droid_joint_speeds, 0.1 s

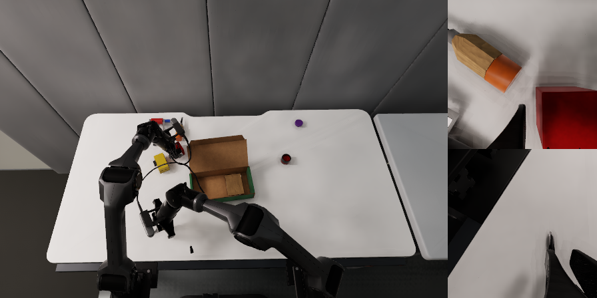R joints 61 145 -116 31 51 -75, 178 239 42, -25 47 -84, 88 48 1, 21. L joints -4 134 -105 -20 49 63, 506 199 35, 19 -28 -94, -83 -55 0, 69. Camera -46 5 1025, 49 -1 -87, 0 -100 1

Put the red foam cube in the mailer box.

[0.00, -0.01, 0.01, 0.00, 0.00, 0.00, 0.78, 0.00, 0.00, 0.00, 0.00, 0.00, 0.00, 0.32]
